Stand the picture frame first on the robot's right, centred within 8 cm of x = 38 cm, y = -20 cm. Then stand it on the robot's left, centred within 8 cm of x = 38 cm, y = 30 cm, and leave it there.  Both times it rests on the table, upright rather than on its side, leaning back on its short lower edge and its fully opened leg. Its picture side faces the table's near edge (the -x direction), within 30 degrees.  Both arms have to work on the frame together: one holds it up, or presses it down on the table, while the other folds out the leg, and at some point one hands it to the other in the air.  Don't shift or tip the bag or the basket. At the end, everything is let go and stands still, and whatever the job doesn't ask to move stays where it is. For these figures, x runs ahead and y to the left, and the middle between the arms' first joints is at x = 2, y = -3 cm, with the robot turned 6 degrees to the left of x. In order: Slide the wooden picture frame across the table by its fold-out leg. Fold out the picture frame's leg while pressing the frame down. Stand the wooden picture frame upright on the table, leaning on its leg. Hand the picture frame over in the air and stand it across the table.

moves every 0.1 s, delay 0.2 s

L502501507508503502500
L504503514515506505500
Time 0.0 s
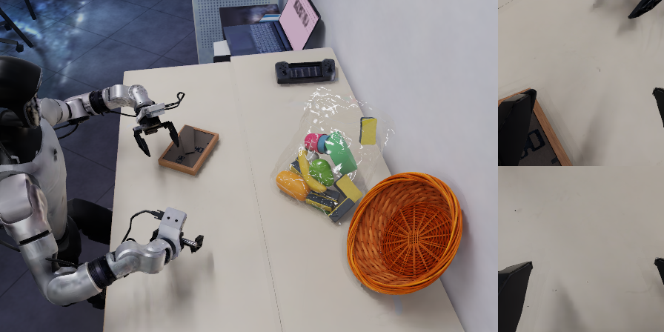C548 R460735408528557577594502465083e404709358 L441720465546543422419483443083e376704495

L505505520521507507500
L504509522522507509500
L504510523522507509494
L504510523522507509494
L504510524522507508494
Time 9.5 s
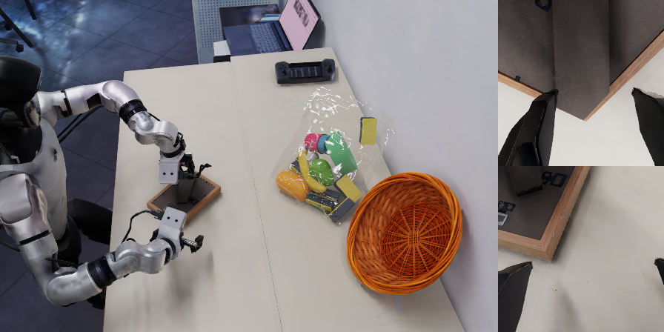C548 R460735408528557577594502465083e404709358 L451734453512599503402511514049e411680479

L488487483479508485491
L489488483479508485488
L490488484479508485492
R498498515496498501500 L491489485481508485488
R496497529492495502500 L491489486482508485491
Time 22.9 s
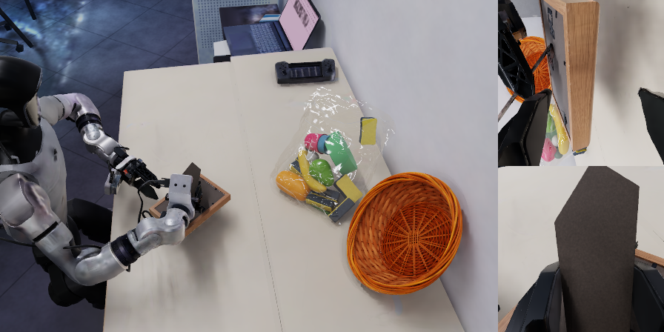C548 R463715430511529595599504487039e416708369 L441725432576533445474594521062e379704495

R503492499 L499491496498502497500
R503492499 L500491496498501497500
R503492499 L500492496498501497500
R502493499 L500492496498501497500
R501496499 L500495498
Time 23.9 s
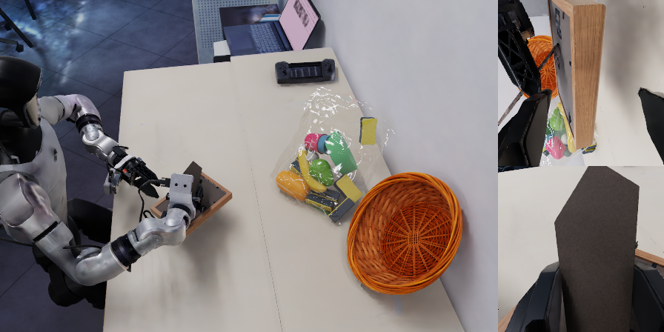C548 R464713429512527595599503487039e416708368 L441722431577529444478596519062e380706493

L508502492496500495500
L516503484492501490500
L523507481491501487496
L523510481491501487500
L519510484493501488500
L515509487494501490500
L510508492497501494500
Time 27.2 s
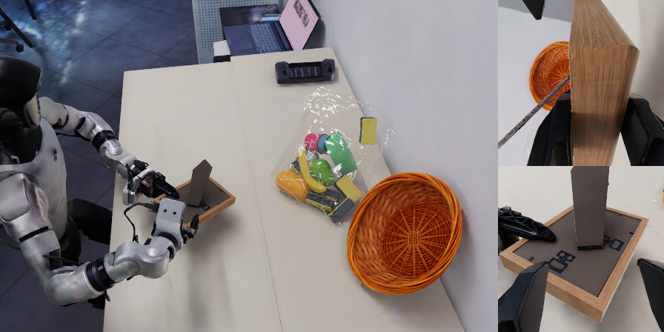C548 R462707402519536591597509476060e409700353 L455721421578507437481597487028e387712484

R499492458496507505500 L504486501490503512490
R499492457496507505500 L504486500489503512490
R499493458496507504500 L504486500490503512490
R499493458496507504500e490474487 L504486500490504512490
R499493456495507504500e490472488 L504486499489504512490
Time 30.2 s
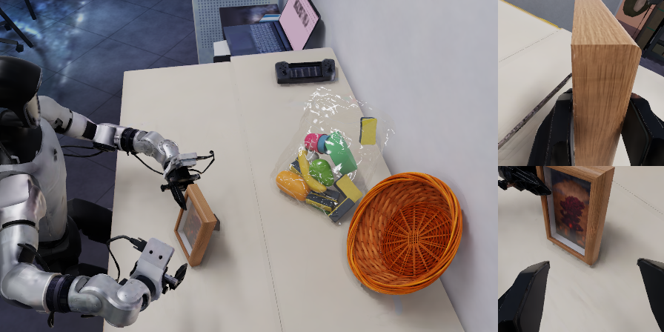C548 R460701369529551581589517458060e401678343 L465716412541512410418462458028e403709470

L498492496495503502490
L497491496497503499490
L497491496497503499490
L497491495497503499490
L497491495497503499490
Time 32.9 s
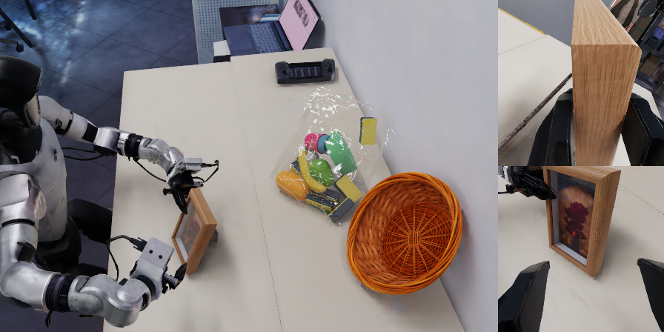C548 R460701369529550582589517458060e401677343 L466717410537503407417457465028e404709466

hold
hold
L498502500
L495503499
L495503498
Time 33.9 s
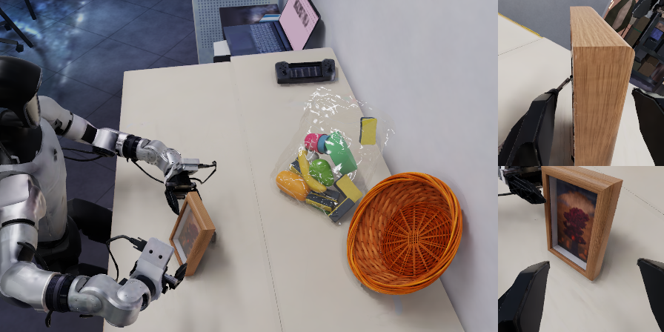C548 R460701369529550582589517458060e401677343 L464716408537501407416458466062e403710466

L500507502
L500506501
L499505500
L499504500
L499502500
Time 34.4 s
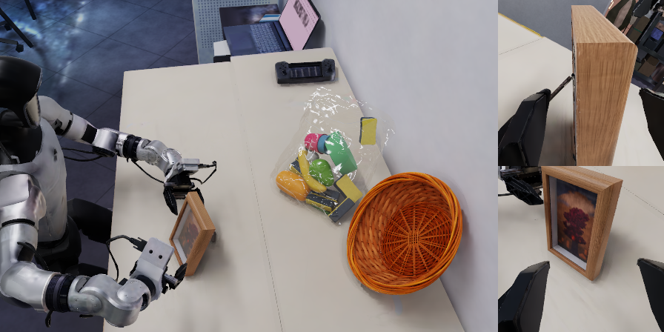C548 R460701369529550582589517458060e401677343 L464717409537502407416458466063e403710466

hold
hold
hold
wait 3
L500500500500500500460
L500500500500500500460
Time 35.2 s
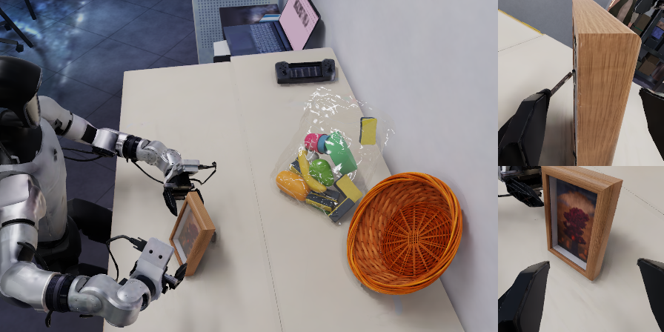C548 R460701369529550582589517458060e401677343 L464717409537502407416457466063e403710466

L500500500500500500460
L500500500500500500469
L501501500500500501473
L501501500500500501473
L501501501500500501473
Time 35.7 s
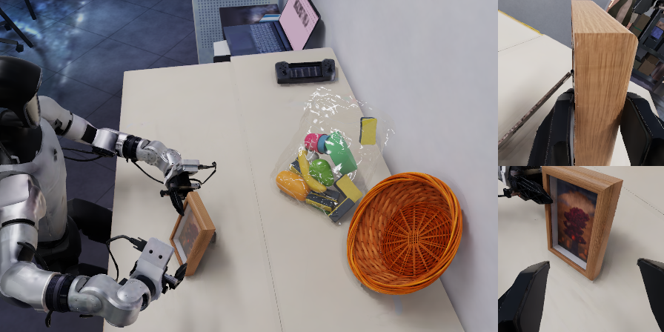C548 R460701369529550582589517458060e401677343 L464717409537502407416457466028e403710467

L500491502
L499482503
L492480515501503499490
L486480527500505497490
L487482524499505496490
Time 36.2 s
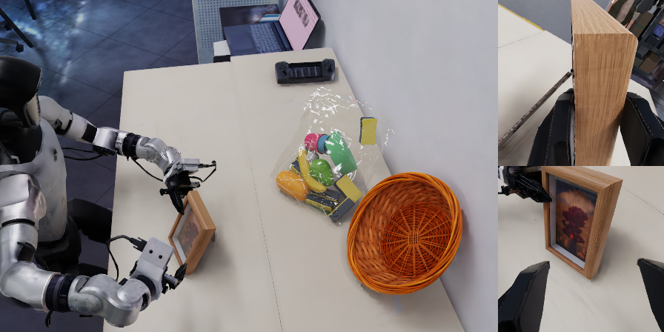C548 R460701369529550582589517458060e401678343 L463716411537507407418456464028e402710469

R498502513504495501500 L484485523498507497490
R496503527508491502500 L482486526498508496490
R494504532509490504500 L483488531499507496490
R492507534509489505500 L482487531499507496490
R492505536510488505500 L481486532498508496490
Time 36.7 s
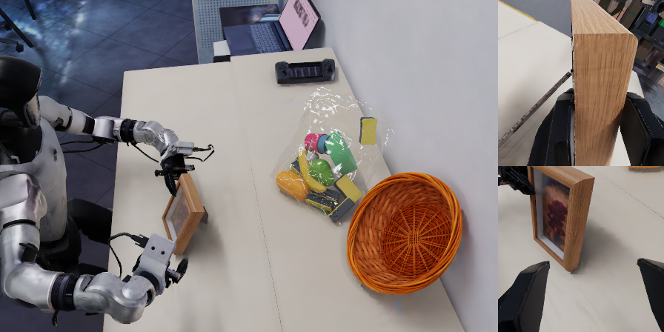C548 R460701376522544587592521466060e403680344 L457715424529509405414458470028e399708479

R493505535510488505500e512510507 L483487532499507497490
R492505534510488505500e512509508 L482487532499507496490
R492506535510488505500 L482487534499507496490
R492505534510489504500 L483488533499506496490
R492504536510488504500 L491490521498504496490
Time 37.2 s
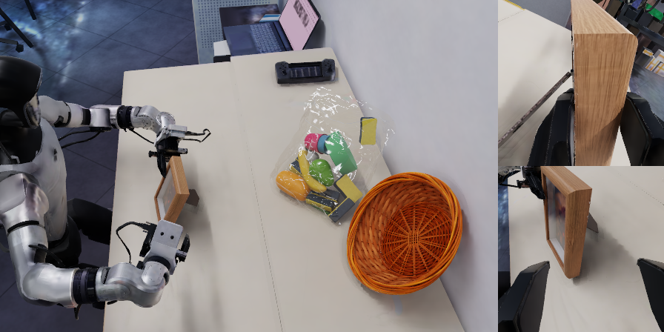C548 R457703390505532595594530485060e408685347 L448713438519511402411460479028e395705486

R492503535510488504500 L497493510498501497490
R493503533510489504500 L501493504498500497490
R495503520505493503500 L501493503
R496502517504494502500 L501493503
R496501516504494502500 L501493503
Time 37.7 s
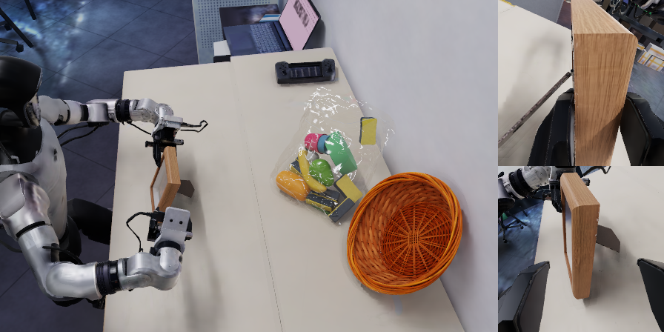C548 R455705404490518598594535503060e414691352 L446712442515510402410460482028e393703489

R496501518505494502500 L501495502
R496501515504494501500 L501497502
R496500513503495500500 L500498501
R497500512503495500500
R497499512503496500500 Le500495504
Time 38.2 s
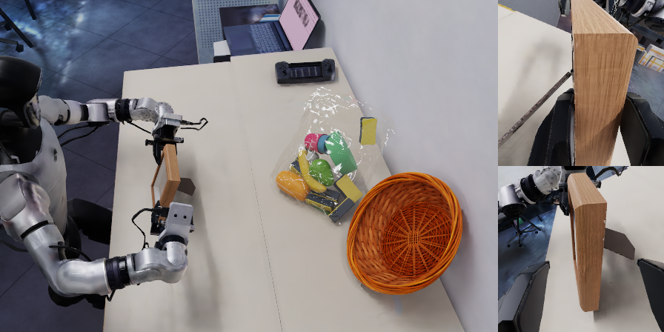C548 R454706408485513598592537510060e416694355 L446710443516509402409462482028e393703489

R497499513503495500500e506498505 Le500495504
R497499512503496500500e506497504
R497499509503497500500 L500501498
R498499505
R498497504
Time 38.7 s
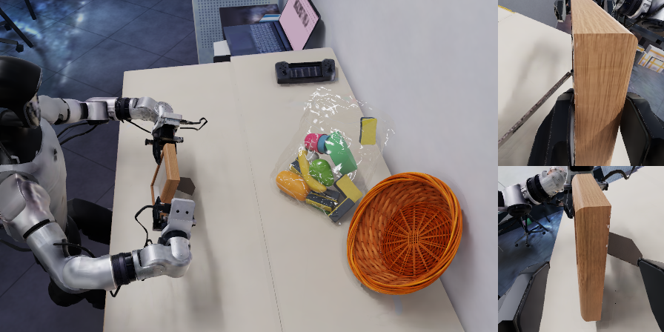C548 R454706412480509598591538515060e418694357 L446710443516508402409462483028e393702490

R498497504
R498497504
R498497504
R499498503
R499498503
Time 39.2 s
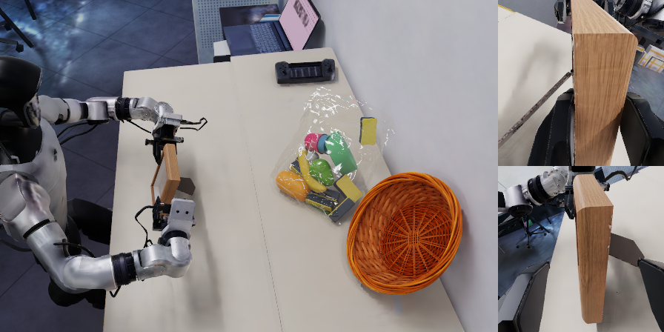C548 R454706413480509598591538516060e418694357 L446710443516508402409462482028e393702490

R499499502
hold
hold
hold
R498500510501499501500
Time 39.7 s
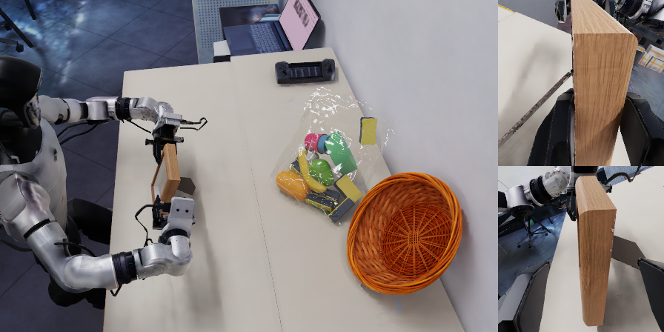C548 R453706413479508597591537517060e418694358 L446710443516508402409462482028e393702490

R497501521502498501500
R496502528503498501500
R496503529503499501500
R496503524
R497502520502499501500
R498501513
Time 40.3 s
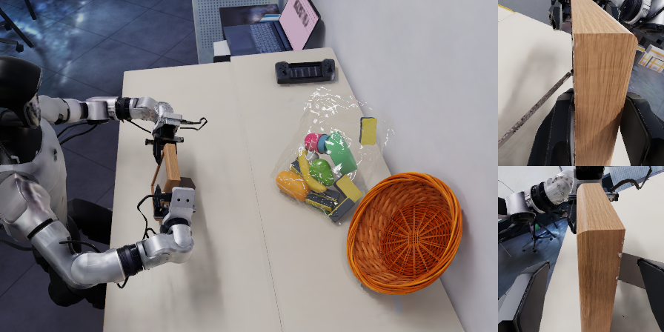C548 R452706424477503597591537521060e420697361 L446710443516508402409462482028e393702490

R499501509
R500502503499500500460
R500501502500500500460
R500501501500500500460
R500501501500500500473
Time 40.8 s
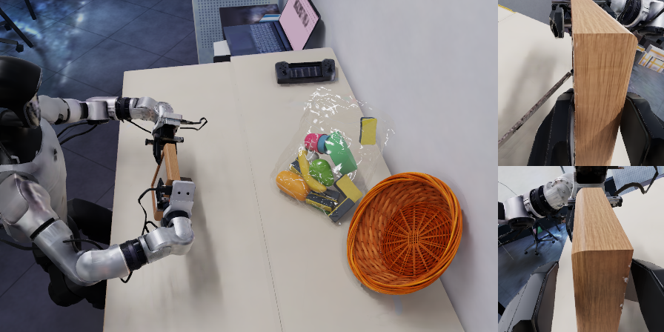C548 R451706428476502597590537522028e421698363 L446710443515508402409462483028e393702490

R499501500500500500473
R499501500500500500473
L501500500500500500537
L501500500500500500537
L500501500500500500531
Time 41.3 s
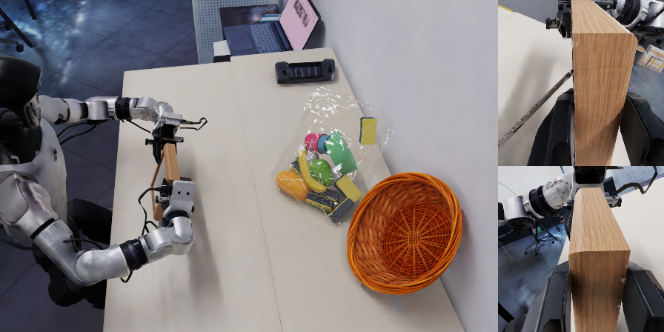C548 R451707428476502597590537522028e421698363 L446710443516508402409463483033e393702490

L499503500500500501511
L499502500
L499502500
L499502500
hold
L497500515501497501500
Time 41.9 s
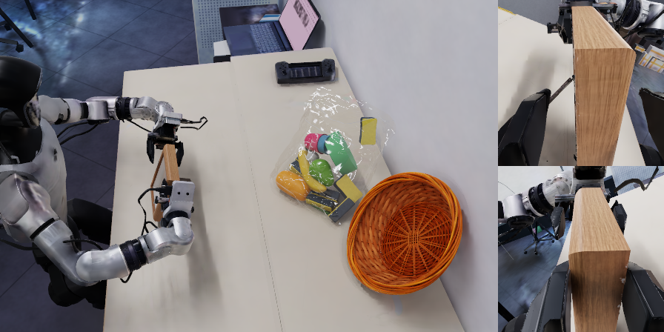C548 R451707428476502597590538522028e420698363 L446710443516508402409463482063e392701491

L495498529501494500500
L493495540501491500500
L491493539502489498500
L488495539504487497500
L489495531505489496500
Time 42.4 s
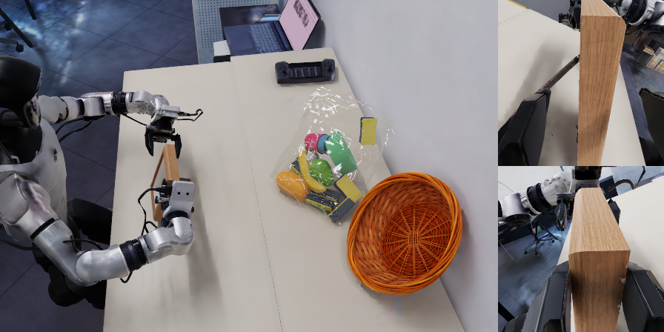C548 R451707428476502597590538522028e420699364 L444711455525511404412461473063e386700495

R501500515499503501490 L489494530506488496500e470486513
R501501530499506501490 L488494531507486496500
R501501534499506501490 L488495529507487496500
R501501536499506501490 L489493528506487495500
R502502538498507501490 L489493532508486495500
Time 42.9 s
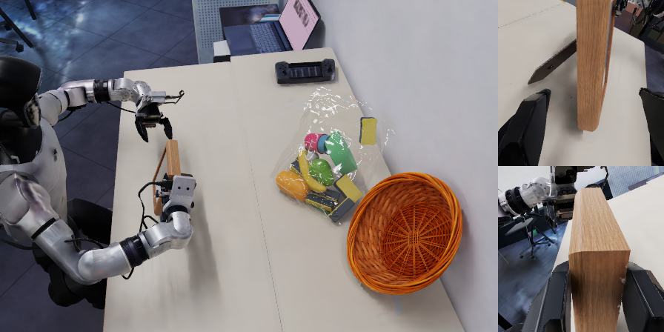C548 R452707435481502598591539517028e421700366 L437712469543521412419466452063e373695500

R500502535499506501490 L490494531508487496500
R500502536499506501490 L491492531508487495500
R501502538498507501490 L490493533508485495500
R500501536499506501490 L490493531508486495500
R501502535498507501490 L491490532509487494500
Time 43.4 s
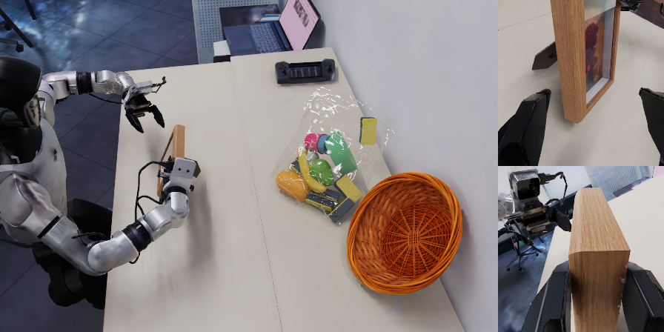C548 R452708451491503600591541507028e422703374 L431713483560530425430473434063e361689501

R501502538498507500490 L490490535510486494500
R501502535498506500490 L491492533509487496500
R502504535498506500490 L491492534509486495500
R503504537498508499490 L489494536510485496500
R502502535498507499490 L488497534510486497500
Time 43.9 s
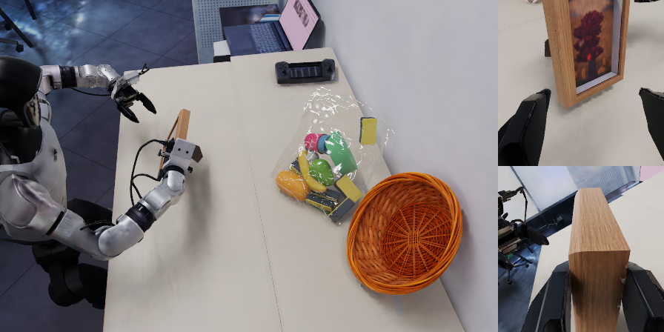C548 R453709466501505600590545497028e423705385 L426712495573534441443484419063e352684500

R501502536498507499490 L489495536511486497500
R501502536498507499490 L488496535510486497500
R502502534499507499490 L487499534509487498500
R501501522499504498490 L492498524506491499500
R501501517499503497490 L496499514504495500500
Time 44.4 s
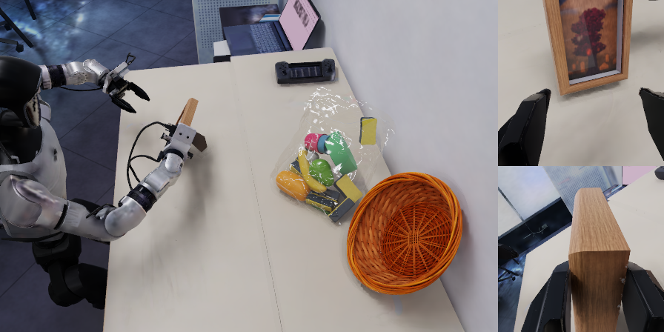C548 R454710481511506599587547487028e423705397 L420712508584538460459496409063e346684498

R499500517499502497490 L497500507502497500500
R498499519499502497490 L498500505
R497498517499502497490 L498500504
R498498514499502497490 L498500503
R498498512500501497490 L499500503
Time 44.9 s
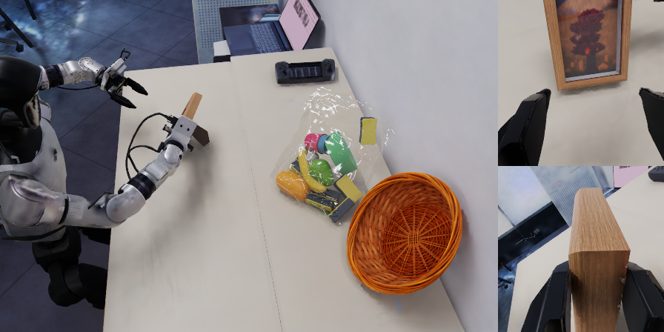C548 R455711488517508598586547482028e422703404 L419712511586538465463498407063e345684497

R498497512 L499500502
R498497512500500497490
R497497512500500497490
R496497509500500497490
R496497506500499496490
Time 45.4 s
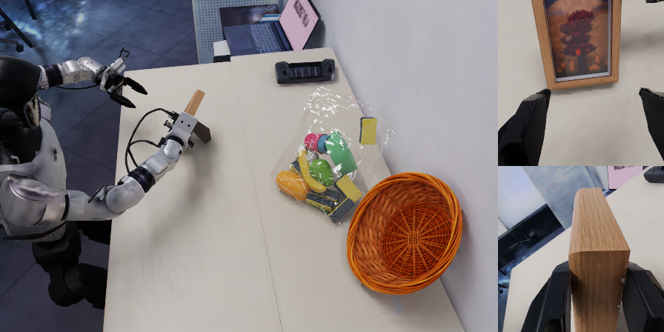C548 R456711492519508598585548479028e421701408 L419712511586538466463499407063e344684497

R496496504500499496490
R495496504500499496490
R494495504500498496490
R494495504500498496490
R495498504499498497490
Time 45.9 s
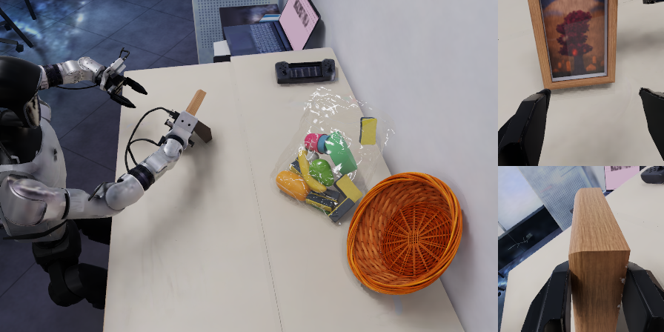C548 R456711492520508598585547478028e421700410 L419712511586538466463499407063e344684497

R497498503
R499498501
R500500500
hold
hold
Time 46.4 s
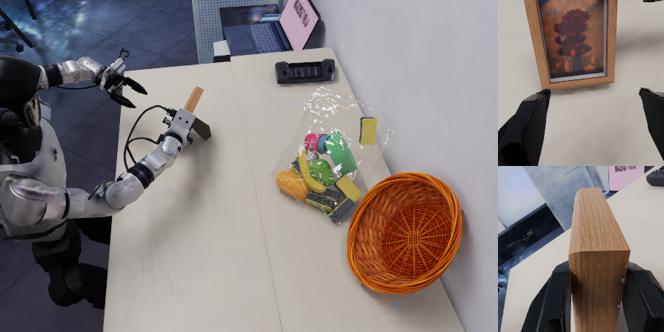C548 R455710493519508598587545479028e421700410 L419712511586538466463499407063e344684497

R500503500
R500506500
R500508500
R500508500
R500509500
R500508500
R500509500
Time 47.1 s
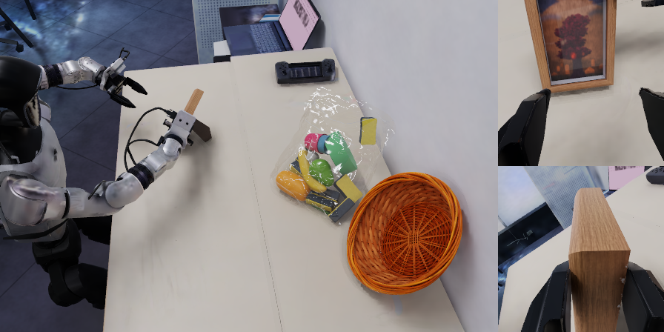C548 R455712493519508598587545480028e420700411 L419712511586538466463499407063e344684497

R500510499
R500510499
R500512499
R500514499
R500513499
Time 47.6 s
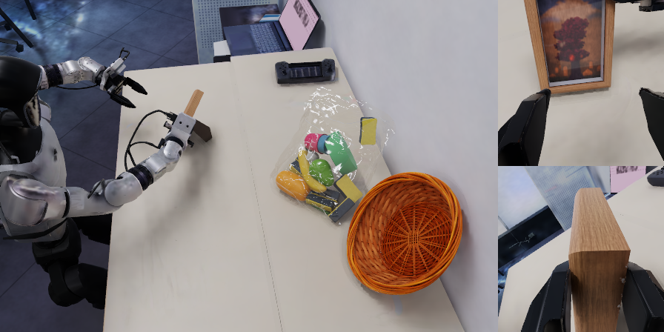C548 R455713493519505598588544481028e419700412 L419712511586538466463499407063e344684497

R500515498497501502490
R500500500500500500490
hold
hold
R501502499
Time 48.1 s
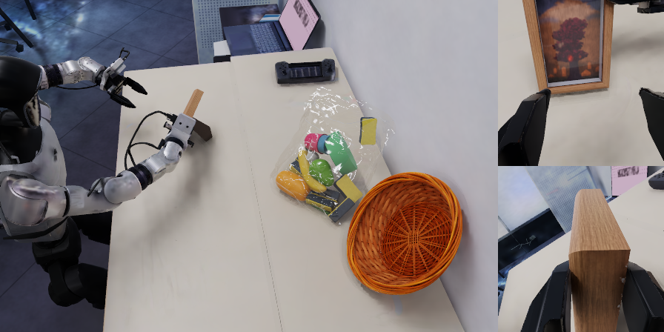C548 R455713494518504598588544482028e419699413 L419712511586538466463499407063e344684497

R497503500
R494504501
R494503501500500500537
R496503501499500500537
R498504500499500500531
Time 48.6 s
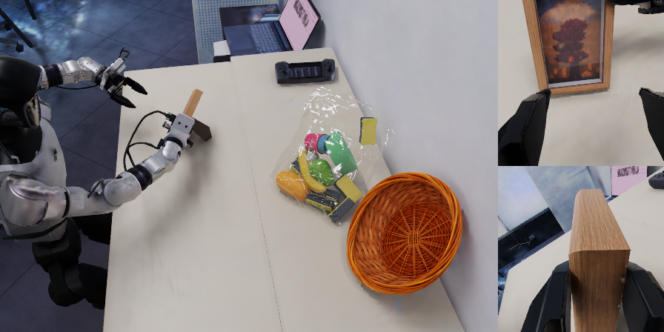C548 R454713494519503598588544482033e419700412 L419712511586538466463499407063e344684497

R499506499498500501512
R499508499
R499508499
R500506499
R500505499
